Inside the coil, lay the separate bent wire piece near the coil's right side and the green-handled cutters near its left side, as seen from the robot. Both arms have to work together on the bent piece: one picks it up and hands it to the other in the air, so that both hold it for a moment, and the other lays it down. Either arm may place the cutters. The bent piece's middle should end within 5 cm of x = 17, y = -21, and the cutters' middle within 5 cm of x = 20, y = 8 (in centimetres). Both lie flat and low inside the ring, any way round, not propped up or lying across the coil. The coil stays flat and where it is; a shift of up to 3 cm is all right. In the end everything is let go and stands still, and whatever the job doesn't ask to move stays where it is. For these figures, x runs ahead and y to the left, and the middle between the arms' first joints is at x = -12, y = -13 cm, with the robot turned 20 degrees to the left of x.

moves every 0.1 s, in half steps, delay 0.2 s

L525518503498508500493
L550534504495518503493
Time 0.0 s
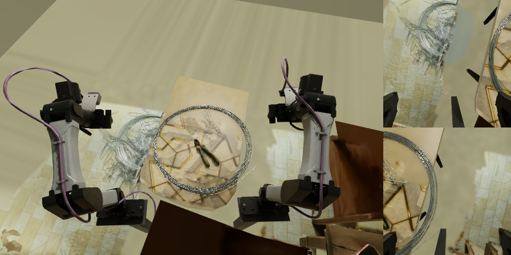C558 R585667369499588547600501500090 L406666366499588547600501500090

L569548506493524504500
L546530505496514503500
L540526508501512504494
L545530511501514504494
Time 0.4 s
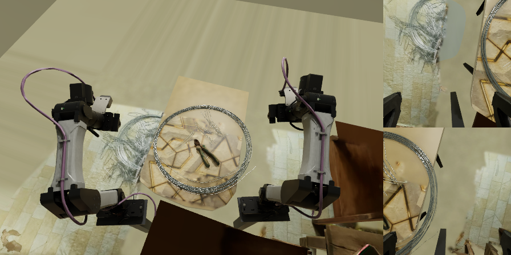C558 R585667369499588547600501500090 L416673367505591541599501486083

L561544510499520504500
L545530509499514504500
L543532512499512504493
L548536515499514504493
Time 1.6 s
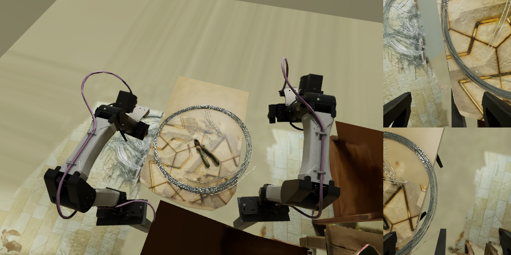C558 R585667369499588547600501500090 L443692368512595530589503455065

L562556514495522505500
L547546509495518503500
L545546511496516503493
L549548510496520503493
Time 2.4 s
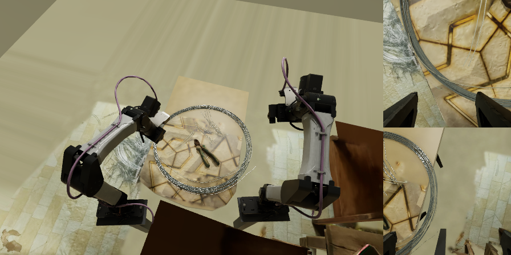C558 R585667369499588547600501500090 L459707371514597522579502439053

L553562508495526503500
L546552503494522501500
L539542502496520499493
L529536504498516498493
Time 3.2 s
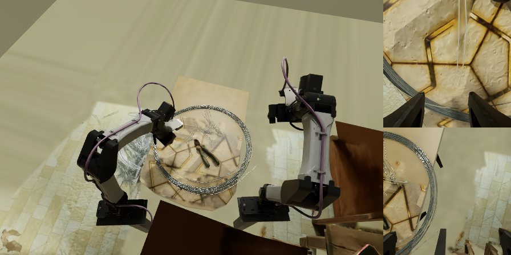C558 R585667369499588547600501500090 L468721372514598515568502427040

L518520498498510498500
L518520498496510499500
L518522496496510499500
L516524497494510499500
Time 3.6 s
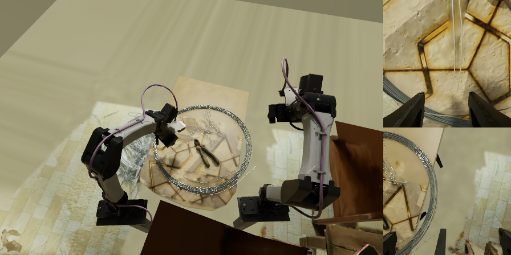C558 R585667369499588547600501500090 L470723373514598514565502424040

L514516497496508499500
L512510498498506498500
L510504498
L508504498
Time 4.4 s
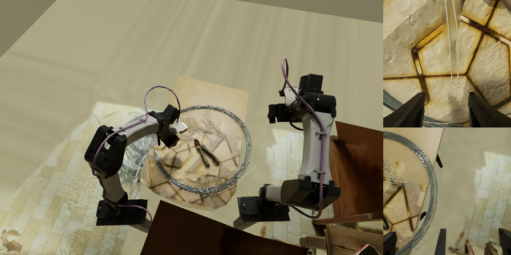C558 R585667369499588547600501500090 L472726373515598513563501422040

L504500499
hold
L500496502
hold
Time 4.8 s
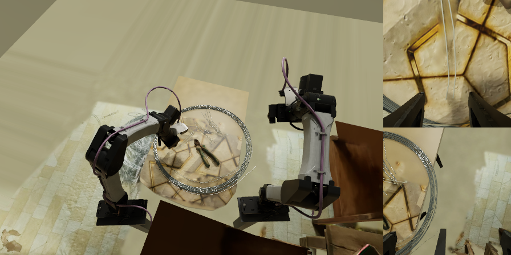C558 R585667369499588547600501500090 L472727372515598512562500421040

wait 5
L502526500
L506548501
L506550501
L503558495498500500494
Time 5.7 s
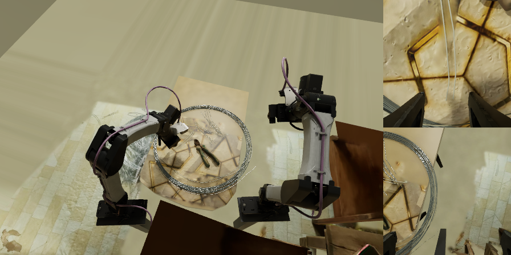C558 R585667369499588547600501500090 L473728373516598512562500421040

L501552496500500500494
L501550496
L501546496
L501534496
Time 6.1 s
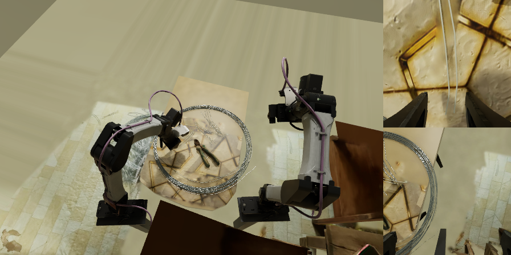C558 R585667369499588547600501500090 L473735373515598511561500421034

L501530496
L499528494
L498532492
L496534491
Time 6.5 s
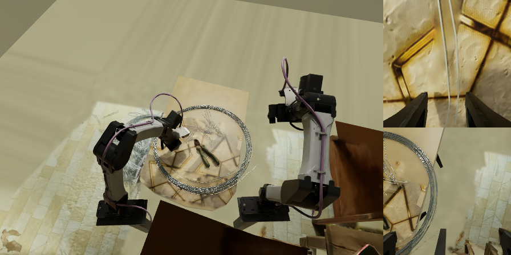C558 R585667369499588547600501500090 L474738373516598512561500421034

L496532491
L496528491
L496522491
L496516491
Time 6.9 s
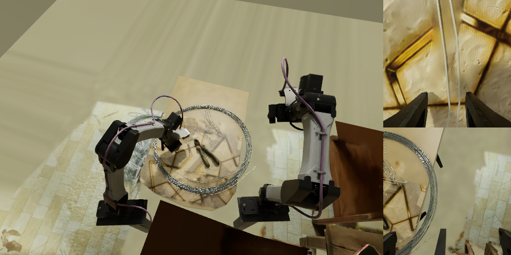C558 R585667369499588547600501500090 L474741373516598512561500421034

L496514489
L494514489
L494512491
L497508496
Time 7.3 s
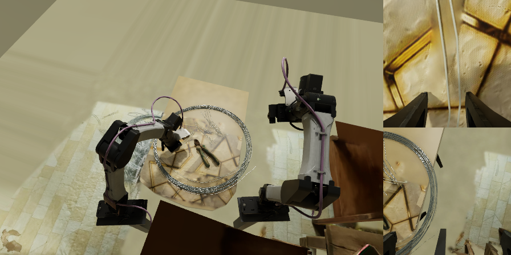C558 R585667369499588547600501500090 L474743373516598512561500421034

L497506496
L497506496
L497506496
L497506496
L497506496
L497506496
L497506496
L497506496
L497506496
L500504498
L500502500
L500502500500500500466
L500502500500500500466
L500502498498500500486
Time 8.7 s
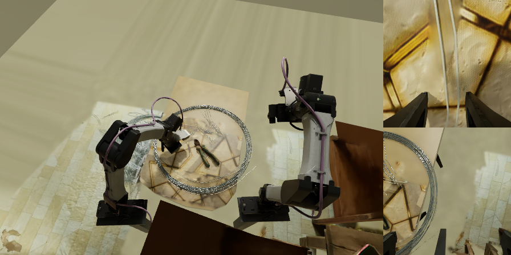C558 R585667369499588547600501500090 L474743373516598512561500421014

L499502496498500500490
L499502496498500500490
L499502496498500500490
L499474496
L499446496
R475514509496502499492 L499426496
R451528518492502500492 L500408500
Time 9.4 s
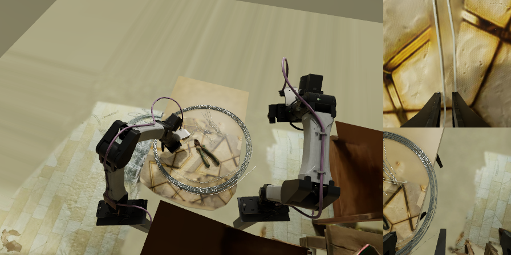C558 R585667369499588547600501500090 L474742373515598512561500421010

R432542526487504498500 L506398507
R455536521489508498500 L506416507
R460536523489514498493 L514430499507492494490
R456536523489516496493 L525438493511486494490
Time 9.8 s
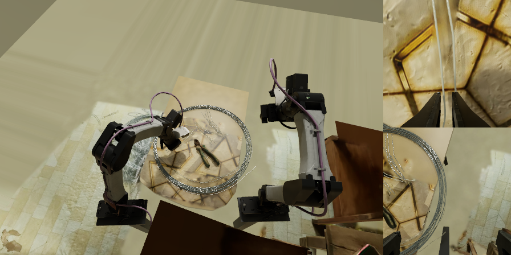C558 R574671372497591542600501504082 L474733373515598511561500421010

R441544529487514497500 L535434493514480491490
R455536521489512496500 L526442499515482493490
R459536521491514496492 L527450503517478492490
R455534521491514496492 L532456506521474492490
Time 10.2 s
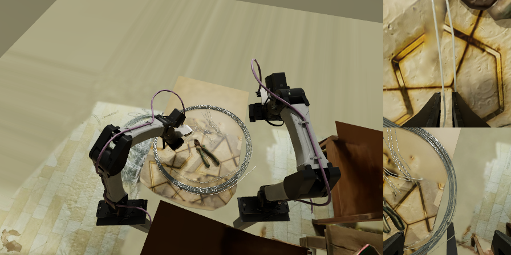C558 R565677375499593537600501501076 L479728369517598514564499423010

R438540525489512496495 L540458504524472489490
R455532521491510496500 L532460506520478490490
R456524523493512495492 L533462510522474489490
R450518525497512496493 L537464513524472489490
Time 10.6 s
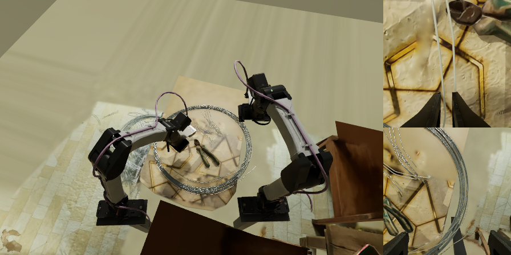C558 R556685378501596529600500499068 L485726367518596520570502429010

R434524528493510495500 L543466512526470488490
R451524520493508495500 L535466511522476489490
R453524520493510495492 L535468513522474487490
R450524516493512495492 L535474513524472487490
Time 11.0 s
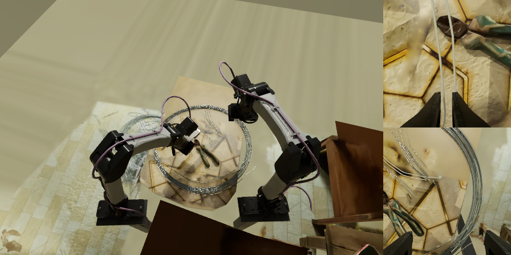C558 R546689381502597525600499497062 L492725365519594529577504436010

R435528520491510496500 L541478510526468488490
R451524512491508494500 L533480510523474491490
R455528507489510494492 L535486511520474490490
R450526506489510494492 L534490516522470489490
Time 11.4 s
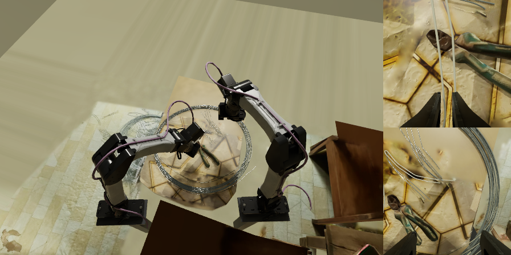C558 R536694385503598522600499494054 L498724363520591537583505444010

R438528509488508492500 L538490517522468489490
R451528502488506492500 L534486516521474492490
R462526495488506492493 L534480517520476490490
R474518491488508492493 L533472524522478489490
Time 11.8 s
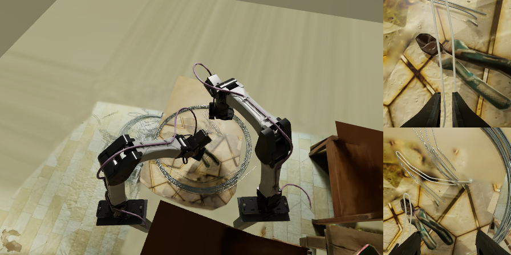C558 R526699388503598518600498492047 L502727361518588544588506453010

R472514493489506494500 L534468526522478487490
R472516492489504494500 L530470525520480490490
R479516486488504492500 L527470523518484490490
R485514485489504494500 L523472524517486492490
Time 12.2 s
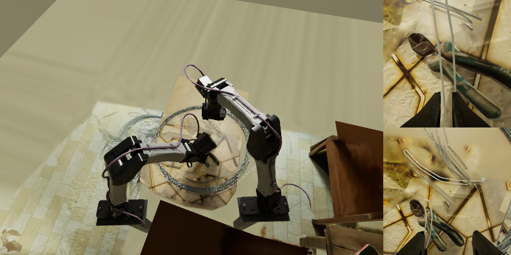C558 R520701389504599515599497490041 L506728360516586549591506460010

R487512484491504494500 L521470524517486492490
R489510486491502494500 L521470522517488492490
R487510488491502494500 L520472520515488493490
R485512489491502494500 L520472520515488493490
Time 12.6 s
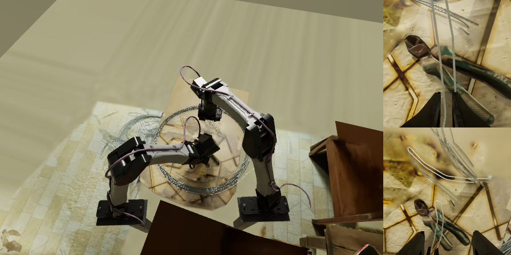C558 R517703389505599513599496488041 L508728360516584552593506463010

R491510487491502494500 L519472523513490493490
R497510484491500496500 L515470522513492495490
R503506485493500495500 L513470522513494495490
R503504485493500495500 L511470522511494496490
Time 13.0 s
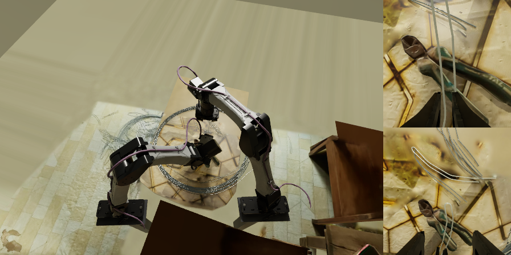C558 R515703389505599512599496488041 L509729360515583553594505466010

R505504487493500495500 L511470522511494496490
R505504487493500495500 L511470522511494496490
R504504489493500495500 L508476519509496496490
R500504492 L502486512506496499490
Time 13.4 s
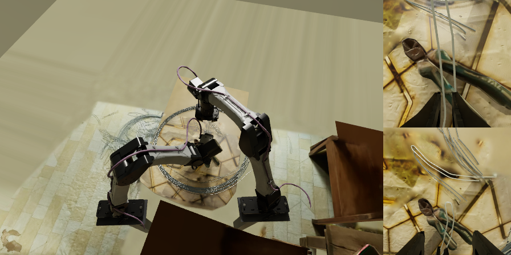C558 R515704388506599511599495488041 L510727361516582556594505467010

R499504496 L499494506
L500496502
hold
L498502498
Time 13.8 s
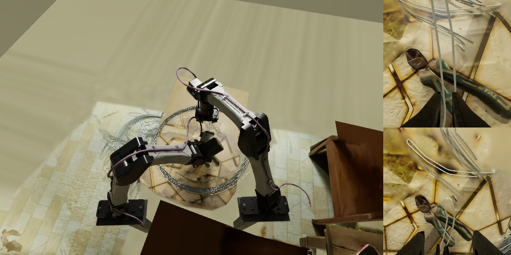C558 R516704387508599508599493488041 L511725363516580559595505469010

L498502498
L498502498
L497502496
L500502498
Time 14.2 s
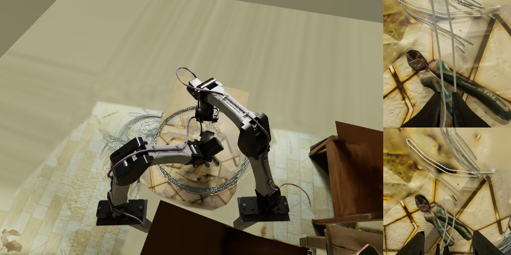C558 R516704387508599508599493488041 L511725363515580559595505469010

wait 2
R500516500
R502530498
R502540498
R502528498
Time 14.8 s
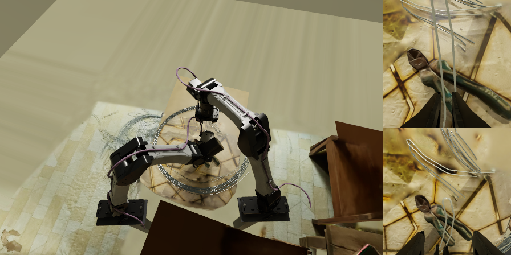C558 R516706387508599508599493488041 L510725363515580558595505469010

R499516504507500503493
R497512505507500505493
R500514502505500503500
R500508502507500503500
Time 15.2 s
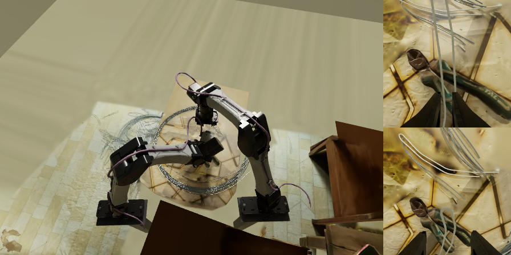C558 R516712387509599506599492488034 L510725363515580558595505469010

R499506504507500505500
R500506502507500503500
R500502502507500503500
R500494502507500503500
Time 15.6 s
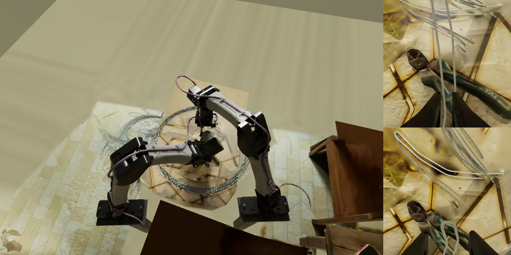C558 R516716387509599506599492488034 L510725363515580558595505469010

R502490502505500503500
R502488502505500503500
R502488500
R504488499
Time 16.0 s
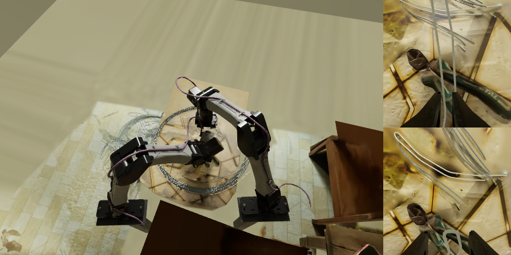C558 R516716387509599507599492488034 L510725363515580558595505469010

R504488499
R504486499
R502484502
R500488502
hold
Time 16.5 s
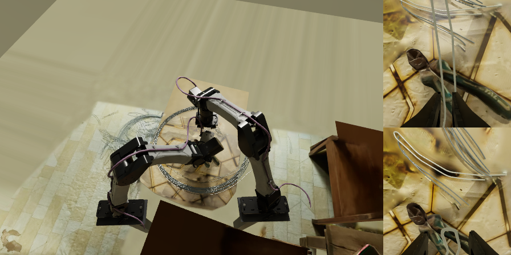C558 R516715387508599508599493488034 L510725363515580558595505469010

hold
R502504500
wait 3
R500502500500500500465
R500502500500500500465
